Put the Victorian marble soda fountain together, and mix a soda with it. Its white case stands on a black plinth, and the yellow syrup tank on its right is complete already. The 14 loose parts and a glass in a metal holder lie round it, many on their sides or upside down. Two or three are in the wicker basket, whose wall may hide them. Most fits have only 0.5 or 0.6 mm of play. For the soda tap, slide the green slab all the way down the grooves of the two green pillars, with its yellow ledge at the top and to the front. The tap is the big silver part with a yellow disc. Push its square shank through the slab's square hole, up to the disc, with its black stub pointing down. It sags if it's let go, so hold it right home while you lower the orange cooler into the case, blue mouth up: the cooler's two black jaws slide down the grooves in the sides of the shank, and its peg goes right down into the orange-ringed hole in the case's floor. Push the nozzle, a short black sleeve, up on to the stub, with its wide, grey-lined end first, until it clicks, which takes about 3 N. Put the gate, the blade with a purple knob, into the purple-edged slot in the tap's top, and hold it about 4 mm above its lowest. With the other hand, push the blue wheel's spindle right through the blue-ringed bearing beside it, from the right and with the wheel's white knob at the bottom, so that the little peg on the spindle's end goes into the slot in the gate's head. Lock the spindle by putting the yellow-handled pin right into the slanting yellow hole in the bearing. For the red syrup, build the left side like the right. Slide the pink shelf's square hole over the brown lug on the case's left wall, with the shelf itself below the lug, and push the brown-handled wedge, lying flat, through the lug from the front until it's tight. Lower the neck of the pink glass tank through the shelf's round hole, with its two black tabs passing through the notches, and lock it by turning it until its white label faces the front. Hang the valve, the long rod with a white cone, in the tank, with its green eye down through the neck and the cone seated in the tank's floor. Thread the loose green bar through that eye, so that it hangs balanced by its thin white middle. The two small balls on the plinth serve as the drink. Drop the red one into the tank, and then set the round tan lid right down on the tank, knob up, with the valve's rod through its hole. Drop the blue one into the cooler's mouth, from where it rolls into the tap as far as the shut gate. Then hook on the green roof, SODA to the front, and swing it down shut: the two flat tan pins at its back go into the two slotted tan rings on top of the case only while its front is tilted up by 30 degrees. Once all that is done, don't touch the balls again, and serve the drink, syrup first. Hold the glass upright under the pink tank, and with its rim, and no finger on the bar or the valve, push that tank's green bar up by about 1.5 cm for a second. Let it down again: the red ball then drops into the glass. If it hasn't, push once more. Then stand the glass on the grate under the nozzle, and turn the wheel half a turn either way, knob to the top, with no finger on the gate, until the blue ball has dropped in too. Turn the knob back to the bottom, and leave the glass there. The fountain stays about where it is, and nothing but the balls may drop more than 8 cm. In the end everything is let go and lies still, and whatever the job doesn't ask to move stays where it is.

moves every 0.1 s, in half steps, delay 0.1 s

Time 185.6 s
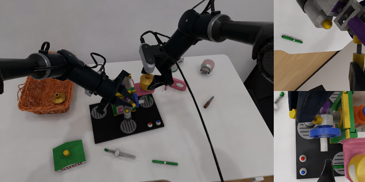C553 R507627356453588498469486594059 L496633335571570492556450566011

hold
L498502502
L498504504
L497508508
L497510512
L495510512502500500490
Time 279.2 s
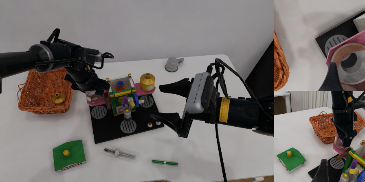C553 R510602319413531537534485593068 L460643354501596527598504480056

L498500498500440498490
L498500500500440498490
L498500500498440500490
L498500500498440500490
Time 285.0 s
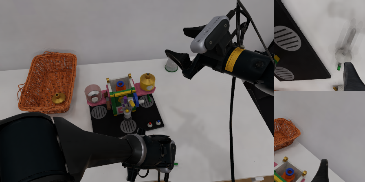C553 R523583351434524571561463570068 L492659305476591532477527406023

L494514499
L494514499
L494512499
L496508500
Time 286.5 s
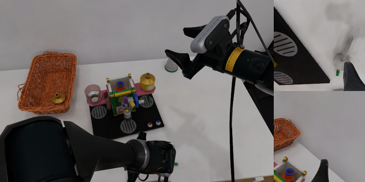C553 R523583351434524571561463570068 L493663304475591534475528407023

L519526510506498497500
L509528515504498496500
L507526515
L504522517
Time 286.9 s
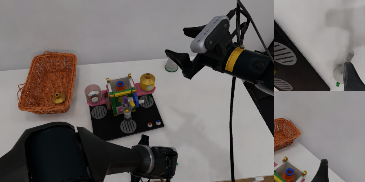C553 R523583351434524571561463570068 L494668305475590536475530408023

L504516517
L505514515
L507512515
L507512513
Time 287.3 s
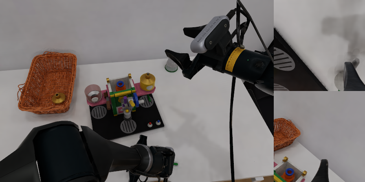C553 R523583351434524571561463570068 L493672306475590536475530408023

L507510513
L507508511
L507504509
L509500509
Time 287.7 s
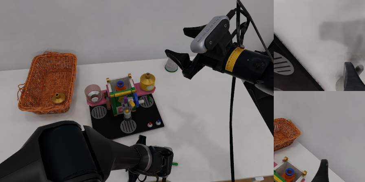C553 R523583351434524571561463570068 L492674307475590536475530408023

L509498507
L509496507
L509496507
L509496507
L508496505
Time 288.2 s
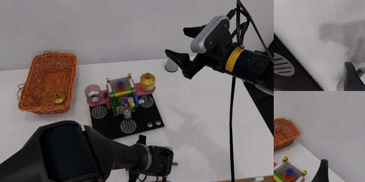C553 R523583351434524571561463570068 L493674308475590536475530408023

L504498502
hold
hold
hold
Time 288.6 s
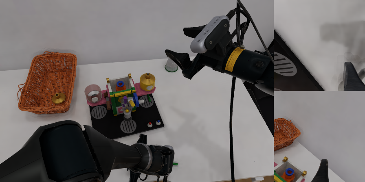C553 R523583351434524571561463570068 L493674308476590536476531408023

L500500498500500500476
L500500498500500500476
L500494498500500500490
L500490498500502500494
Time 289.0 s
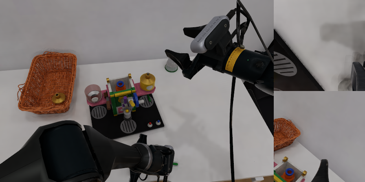C553 R523583351434524571561463570068 L493674308476590536477531408006

L500466498500502500494
L500442498500500500494
L496420496
L491410493
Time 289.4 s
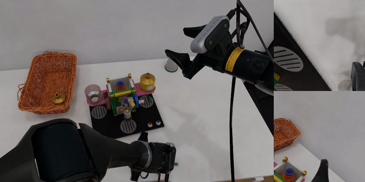C553 R523583351434524571561463570068 L495669309478590538477533408006

L489426489
L489446487497502506494
L489470485497502506494
L491486487497502506494
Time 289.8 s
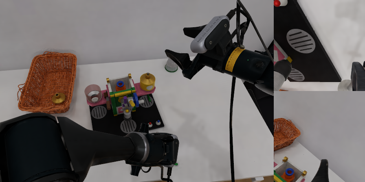C553 R523583351434524571561463570068 L495658310478590538478533408006

L491494487
L491494487
L493494487
L493496487
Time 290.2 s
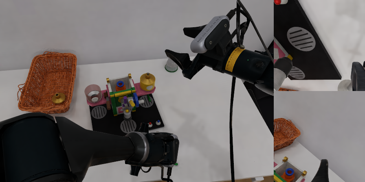C553 R523583351434524571561463570068 L494657310477590538478533408006

L495496491
L497498494
hold
hold
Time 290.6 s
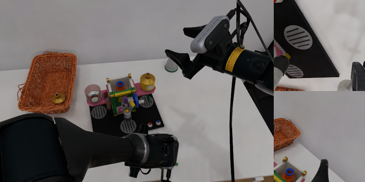C553 R523583351434524571561463570068 L494657308476590537476532408006

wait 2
R497498512504504496500 L495482508503496490494
R492494521509506493500 L491464513506492481494
R483496545512514481500 L481426530513480455494
R477506564513520471500 L473398547519472434494
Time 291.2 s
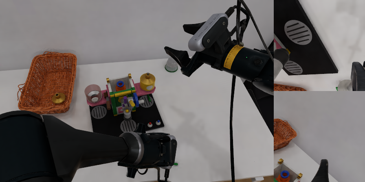C553 R523581353436523573562459567068 L492653308479590537480534408006

R479538570502522460500 L463378569524468420494
R485564569491524453500 L462370580529468415494
R485596553473516451500 L459372590531472415494
R480618536463508452500 L456374594531474415494
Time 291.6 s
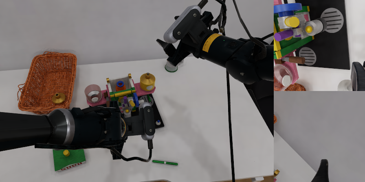C553 R519585364451533581559444559068 L484633317508587548513547413006

R467636513448498460500 L454380600529478417494
R454646493439488466500 L451384604527478416494
R434642475433480483500 L449406607519478417494
R414640461430470497500 L447424609511478417494
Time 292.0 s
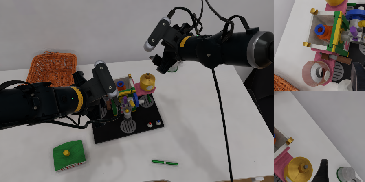C553 R514604367462563568547450573068 L474616334534568564548546425006

R386626454428466519500 L445460603492478417494
R376610453430466531500 L448490597480480418494
R369586462439472544500 L462506577477484431494
R368566470446478553500 L474510554481490448494
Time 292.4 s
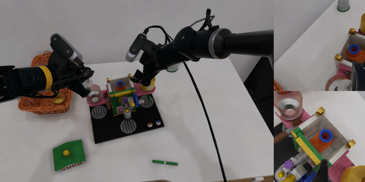C553 R497623361446578532535486593068 L463611350549553570574517435006

R395544481461486546500 L491502527489498469494
R423528486472490537500 L503496514496502481494
R461514490484494520500 L507492509501504490494
R483508492491496511500 L507492507503502492494
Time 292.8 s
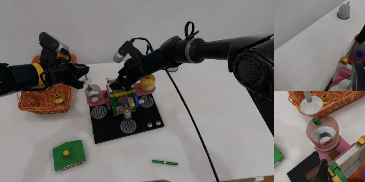C553 R480631359427567513530514595068 L460613354554550568578501438006

R495508493496498504500 L507492507503502494494
R499508494 L505492507503502494494
R501510494 L503492506
R501512494 L502494504
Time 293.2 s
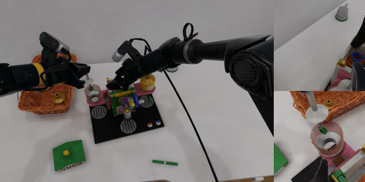C553 R479630359425565512529516594068 L461613355555548568577500437006

R501510494 L500496504
R500506496
R500504498
hold
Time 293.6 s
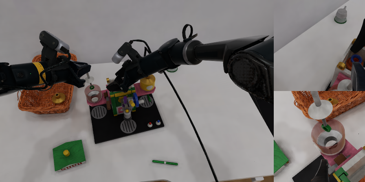C553 R479631358425565511528517595068 L461612355556547568577500436006

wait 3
L500510500
L500518500500502500494
L502528500
L500534498500504502494
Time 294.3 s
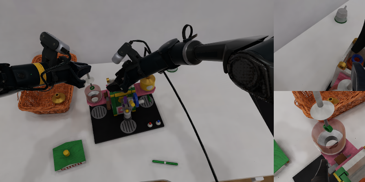C553 R479632358425565511528517594068 L461614356556547568577499436006

L500534498
L500530496
L501524494498502500494
L501524494
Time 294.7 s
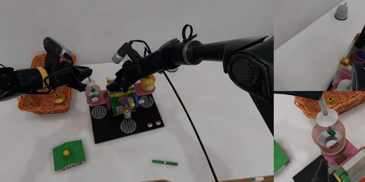C553 R479632358425565511528517594068 L461618356557547567576500435006

L501524492
L501522492
L501520492
L501520492
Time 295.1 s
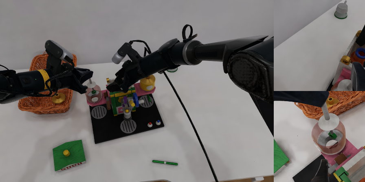C553 R479632358425565511528517594068 L461620356558547567576500435006

L501516490
L501512490
L501508490
L501508490
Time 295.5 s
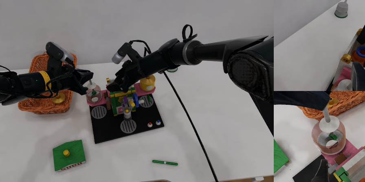C553 R479632358425565511528517594068 L461622356558547567576500435006

L501508492
L501508492
L501506492
L501504494
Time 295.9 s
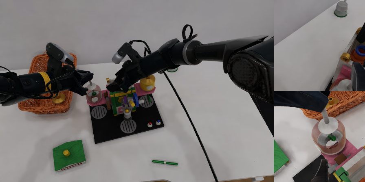C553 R479632358425565511528517594068 L461622356558547567576499435006

hold
hold
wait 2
L500504500
L500510500
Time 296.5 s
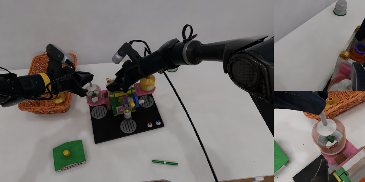C553 R479632358425565511528517594068 L461623355558548566576499435006

L500524500
L500536500500502502494
L500544500
L500542500
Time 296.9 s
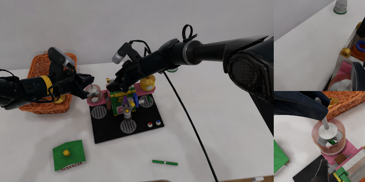C553 R479632358425565511528517594068 L461626355558548566575500434006

L500532500
L500526500
L500522500
L500522500
